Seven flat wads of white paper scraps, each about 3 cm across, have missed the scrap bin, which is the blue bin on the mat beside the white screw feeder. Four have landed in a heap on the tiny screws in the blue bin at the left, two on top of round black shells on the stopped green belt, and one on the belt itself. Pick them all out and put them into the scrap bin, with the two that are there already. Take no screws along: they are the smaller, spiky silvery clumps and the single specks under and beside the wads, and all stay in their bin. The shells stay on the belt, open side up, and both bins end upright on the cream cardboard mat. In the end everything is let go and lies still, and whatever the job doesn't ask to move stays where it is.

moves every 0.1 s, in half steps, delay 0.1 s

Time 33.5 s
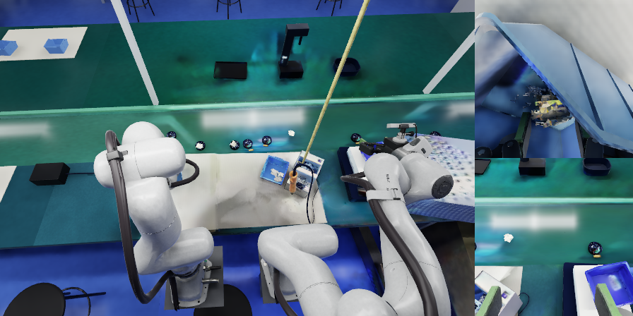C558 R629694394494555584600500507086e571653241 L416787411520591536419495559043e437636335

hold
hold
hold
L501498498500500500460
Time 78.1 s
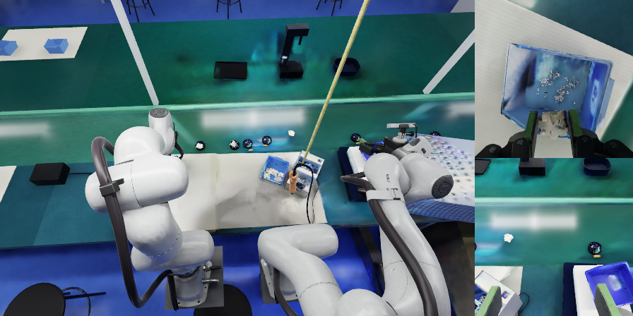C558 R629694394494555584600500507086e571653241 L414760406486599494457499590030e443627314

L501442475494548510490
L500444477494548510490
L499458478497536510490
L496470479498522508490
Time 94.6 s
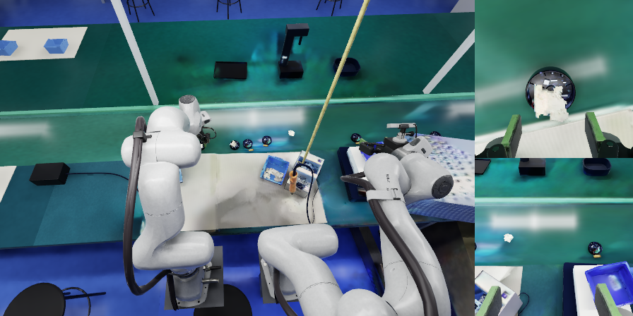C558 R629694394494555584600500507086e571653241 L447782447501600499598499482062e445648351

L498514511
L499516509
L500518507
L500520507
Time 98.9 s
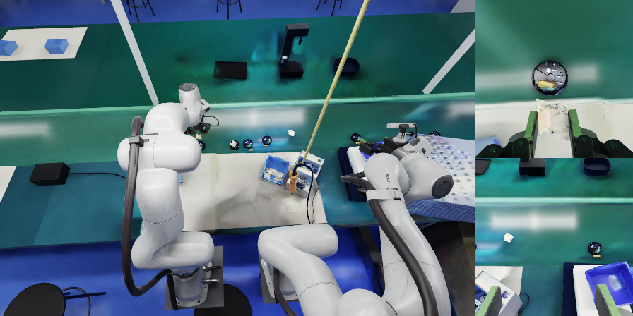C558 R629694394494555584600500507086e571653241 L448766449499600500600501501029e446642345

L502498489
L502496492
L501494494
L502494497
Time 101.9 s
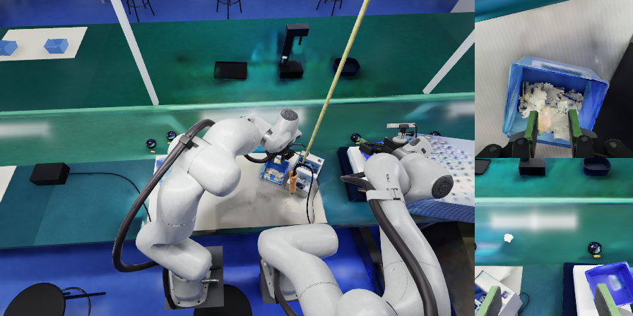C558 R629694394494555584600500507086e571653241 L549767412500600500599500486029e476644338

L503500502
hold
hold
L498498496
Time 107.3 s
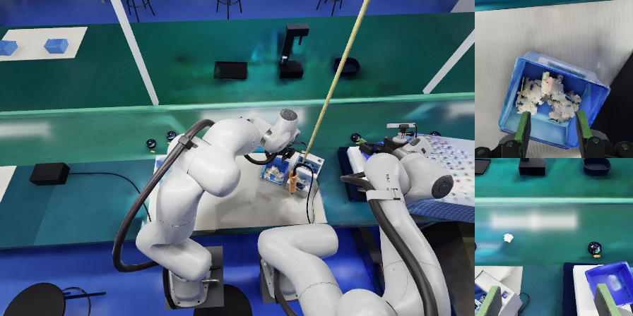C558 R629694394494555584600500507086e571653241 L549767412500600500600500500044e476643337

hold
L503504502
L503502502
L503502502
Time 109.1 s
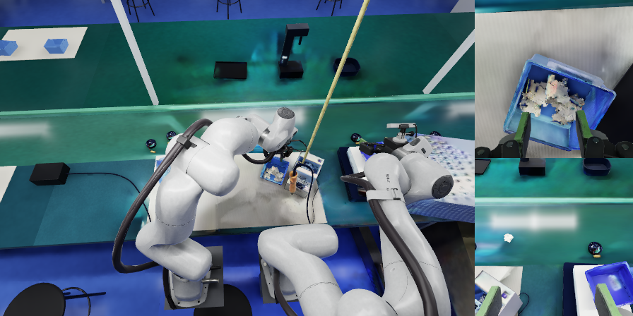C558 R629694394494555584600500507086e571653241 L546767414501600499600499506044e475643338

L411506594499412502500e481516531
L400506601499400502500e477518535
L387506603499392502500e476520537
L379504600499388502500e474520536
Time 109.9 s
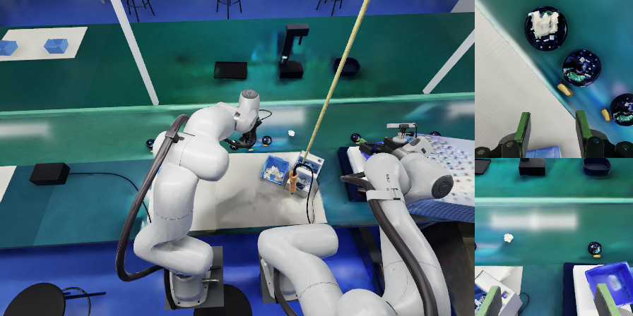C558 R629694394494555584600500507086e571653241 L511768443501600500550499587044e466647347

L408502557499416502500e479516523
L428502543499432502500e484514519
L453500528499452502500e493510512
L477500514498470503500e499508509
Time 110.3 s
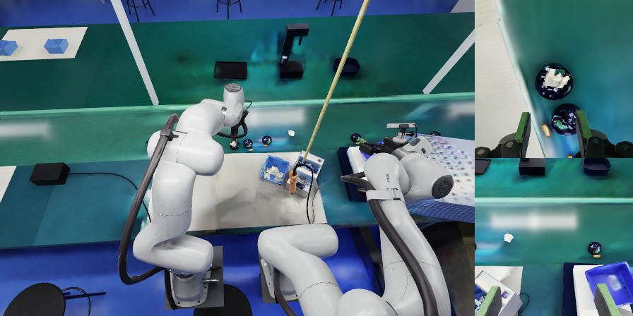C558 R629694394494555584600500507086e571653241 L496769452501600501512499599044e462649350

L496498507498482503500
L503498502498490503500
L503498502498492503500
L503498502498494503500
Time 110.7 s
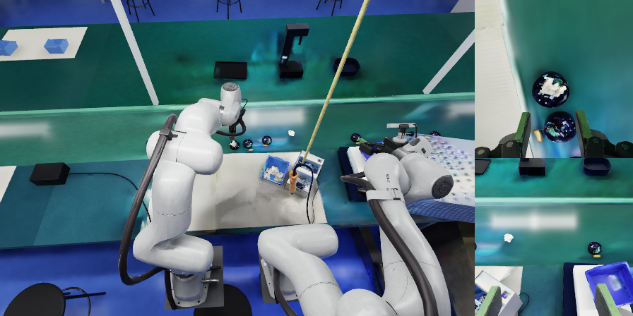C558 R629694394494555584600500507086e571653241 L494769453501600500505500600044e461649351

L503498499498494503500
L502498501
hold
hold
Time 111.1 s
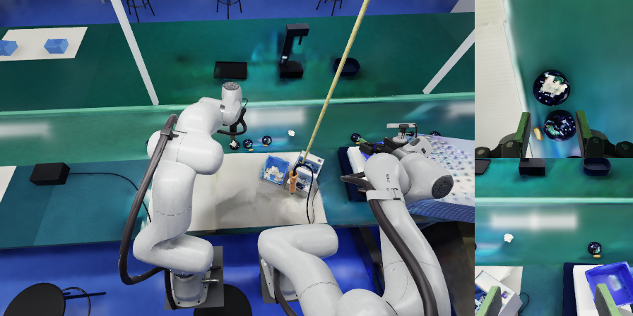C558 R629694394494555584600500507086e571653241 L495768453501600499503501600044e462650351

L495500501
L495500501
L495500501
L495500501
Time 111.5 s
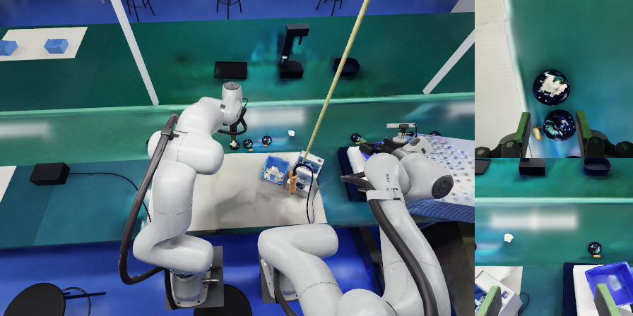C558 R629694394494555584600500507086e571653241 L495768453501600499502501600044e462650351

hold
hold
hold
hold
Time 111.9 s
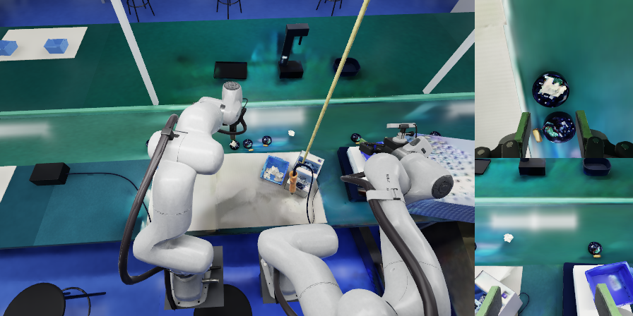C558 R629694394494555584600500507086e571653241 L494768453500600499502501600044e462650351

hold
L500502500500512500518
L498504499501524498518
L497512498501538498515
L497520498501548498506
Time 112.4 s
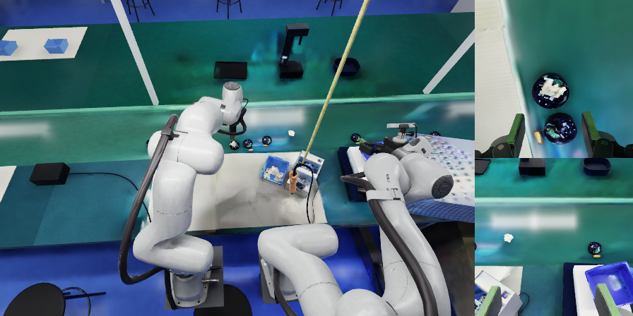C558 R629694394494555584600500507086e571653241 L494769453499600500507501600059e462650351

L497544498499548497500
L498560499500542496500
L500556500501532494500
L503554502503520495500
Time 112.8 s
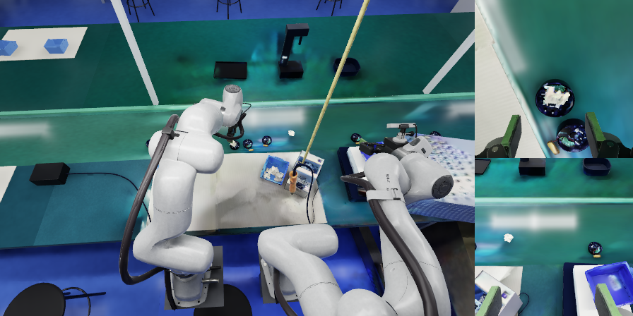C558 R629694394494555584600500507086e571653241 L493774453497600498527502596062e462652353

L503546502503514495500
L505534503503510495500
L505528503504508493500
L505524503504506493500
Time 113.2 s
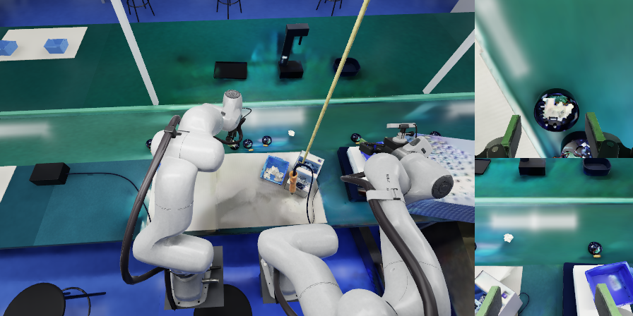C558 R629694394494555584600500507086e571653241 L492781452497600498531503595062e462655356

L504516505504506493500
L503510502503506495500
L503504502503506495500
L502500504503506495500
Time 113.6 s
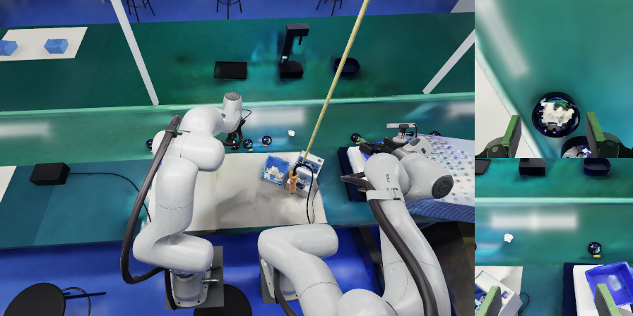C558 R629694394494555584600500507086e571653241 L493783452498600498532502595062e462656357

L502500504503506495500
L502506504503506495500
L503512502503504495500
L501512498
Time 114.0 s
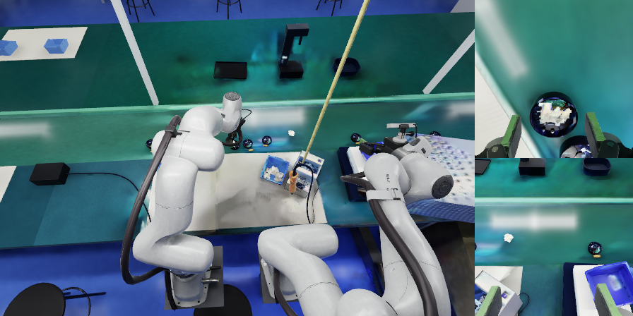C558 R629694394494555584600500507086e571653241 L493784453499600499533501594062e462656357

L502516497
L503518495
L503518495
L503516495
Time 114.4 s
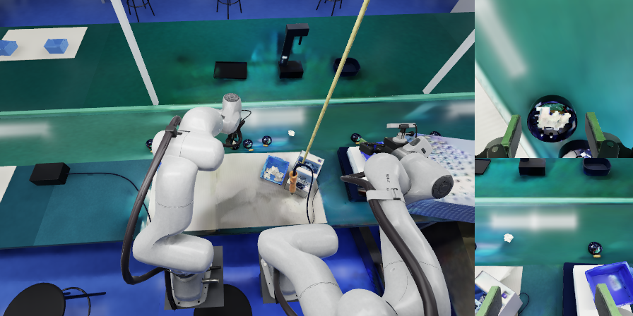C558 R629694394494555584600500507086e571653241 L493786453499600500533500594062e462657358

L500510496
L500506496
hold
hold
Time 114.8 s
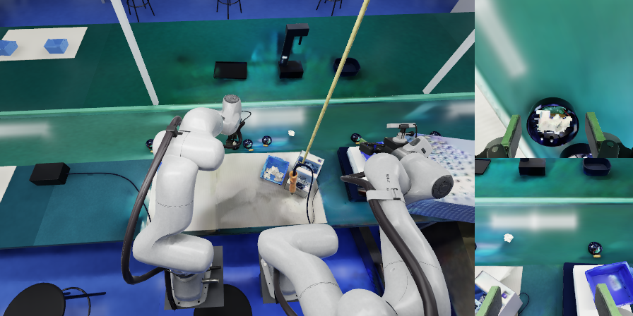C558 R629694394494555584600500507086e571653241 L493787453499600500533500594062e462658358

hold
L500500496
L500500496
L500498496
hold
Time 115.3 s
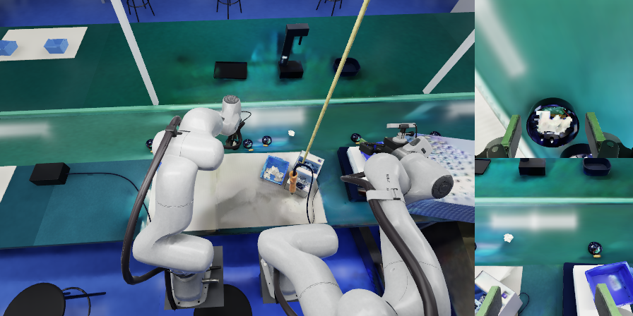C558 R629694394494555584600500507086e571653241 L493788453500600500534500594062e461658358

L499496497
L499496497
L499496497
L499496497
L498496499
L498496499
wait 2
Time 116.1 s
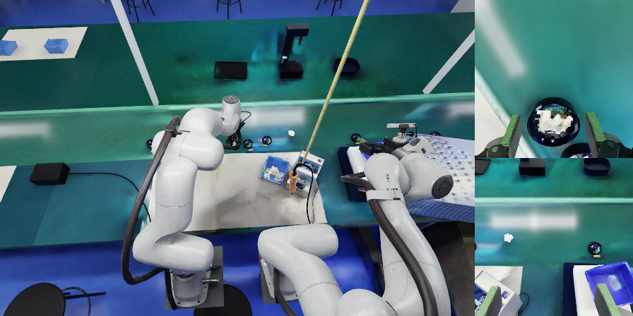C558 R629694394494555584600500507086e571653241 L493787453500600500534500594062e461658358

L501500498500500500460
L501500498500500500460
L500500500500500500460
L502500501500500500460
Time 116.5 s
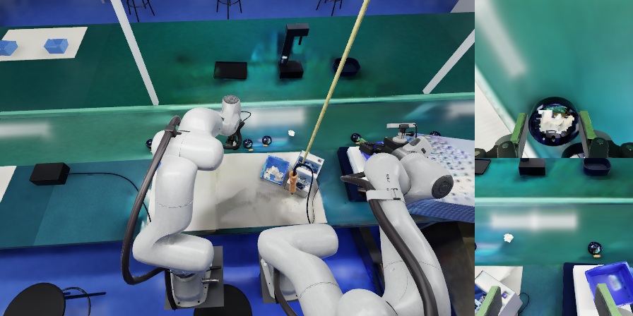C558 R629694394494555584600500507086e571653241 L493787453500600500534500594045e461657358

L502500501500500500460
L502500501500500500468
L502500501500500500474
L502500501500500500474
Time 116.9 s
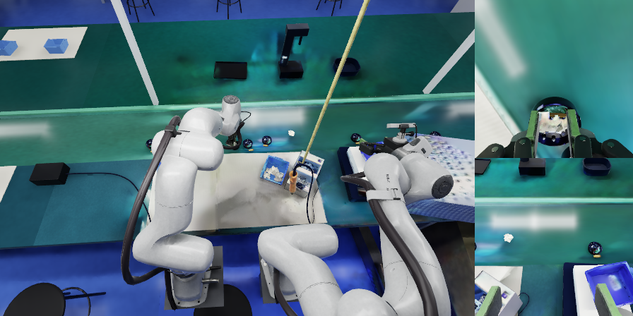C558 R629694394494555584600500507086e571653241 L493787453500600500534500594026e461657358

L502500501500500500474
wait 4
L499468495
L496436488
L499408486498512499490
L501392482497524501490
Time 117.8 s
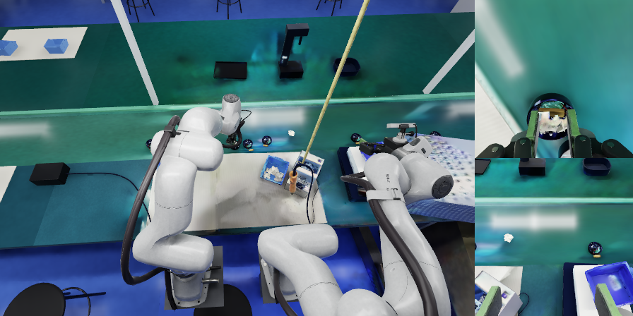C558 R629694394494555584600500507086e571653241 L493783453500600502535498594026e461655356

L507394481496532500490
L509406482495536501490
L504442481495526501490
L499474486495516501490
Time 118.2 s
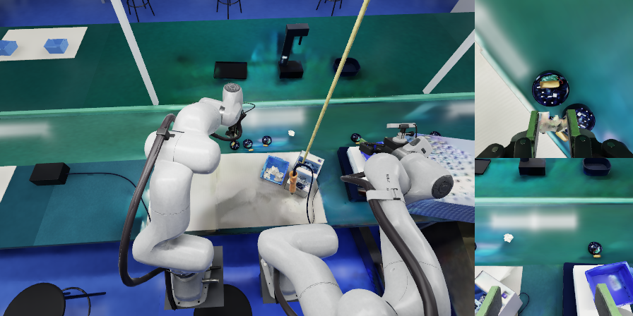C558 R629694394494555584600500507086e571653241 L495767453500600502549498587026e460649351

L495496490496508500490
L492506490
L492506493
L494504494
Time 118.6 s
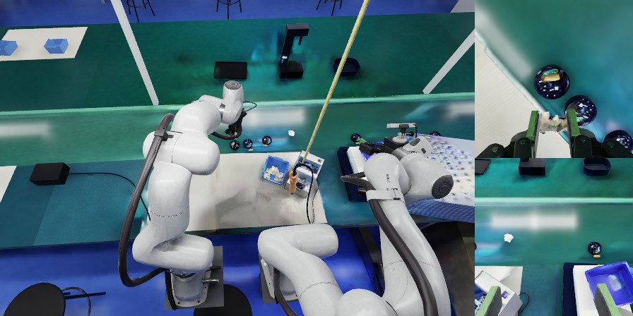C558 R629694394494555584600500507086e571653241 L495765452500600501553499585026e459647349

L496504495
L499502497
hold
hold
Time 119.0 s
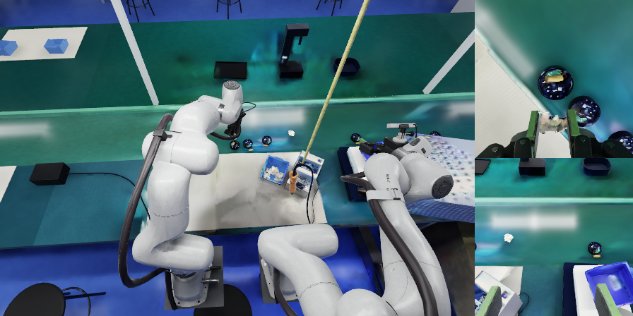C558 R629694394494555584600500507086e571653241 L495765451500600500553500585026e459647349

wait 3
L516502496502508501490e507500500
L562504474503532502490e520496491
L623506443507564504490e538488479
L681508404512598507490e558480462
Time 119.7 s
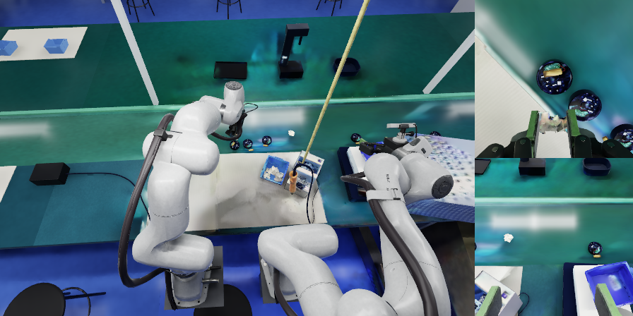C558 R629694394494555584600500507086e571653241 L499765449501600499560500580026e460647349

L719508368516622508490e567472447
L725504339519634507490e568466433
L698500330519632507490e558462427
L651496346519616507490e541464431
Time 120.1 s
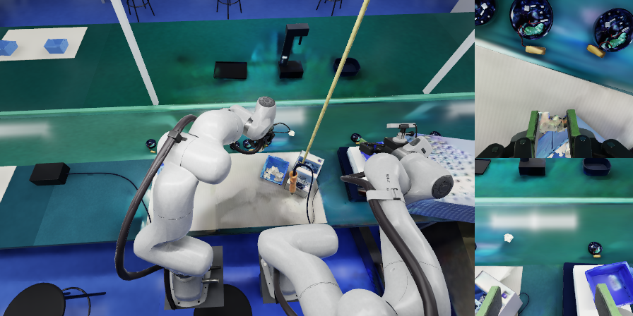C558 R629694394494555584600500507086e571653241 L534768430500600504595499531026e470646344

L589492390516584505490e523470446
L534490443512548503490e505476464
L498490485509524501490
L485492505507510500490
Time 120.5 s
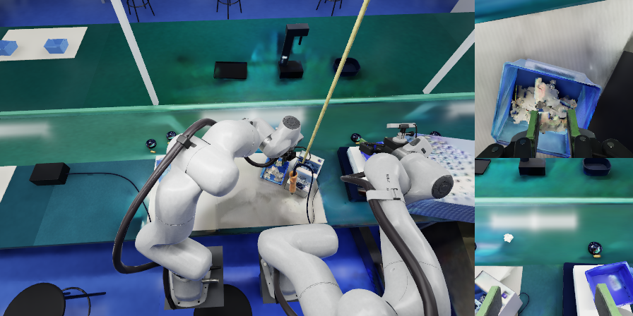C558 R629694394494555584600500507086e571653241 L551768411501600509599500490026e475643337

L486494508507506500490
L491496507507504497490
L493496503507502497490
L495496501
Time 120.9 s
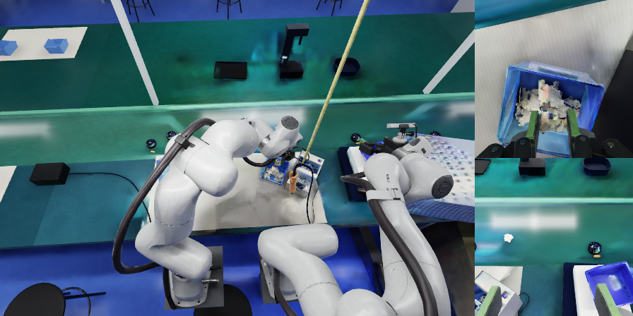C558 R629694394494555584600500507086e571653241 L550768412501599510599500487026e475642337

L496494500
L497496501
hold
hold
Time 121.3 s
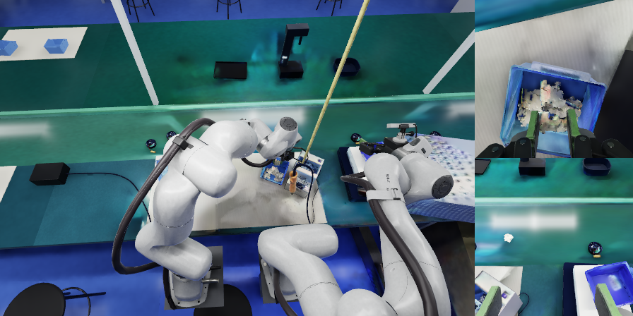C558 R629694394494555584600500507086e571653241 L549767412502599512599500486026e474641336

hold
hold
hold
hold
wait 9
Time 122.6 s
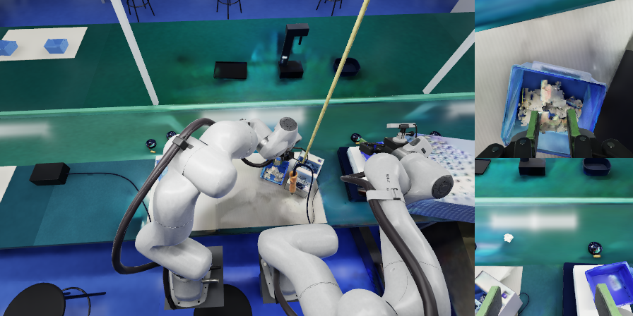C558 R629694394494555584600500507086e571653241 L549767412502599512599500486026e474641336

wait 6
L502506504
L503512507
L504536512499502502490
L505560515
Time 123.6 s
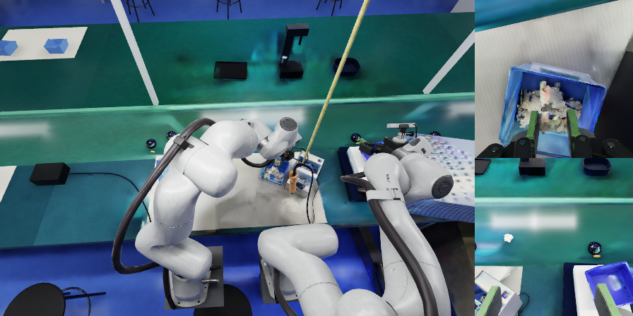C558 R629694394494555584600500507086e571653241 L550768412502599512599500486026e475642337

L505568515
L504568512
L505554510
L504540509
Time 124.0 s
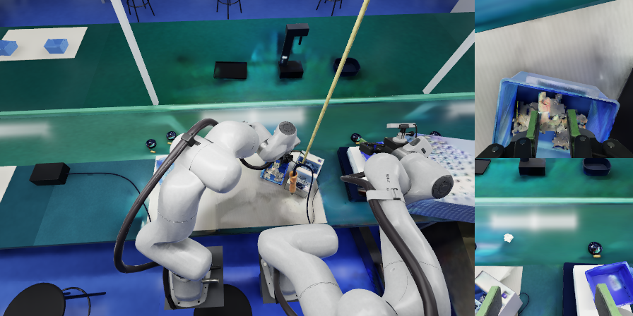C558 R629694394494555584600500507086e571653241 L550778414502599511599500486026e477646341

L504526509
L502520508
L501510505503500499518
L501504505503500499518
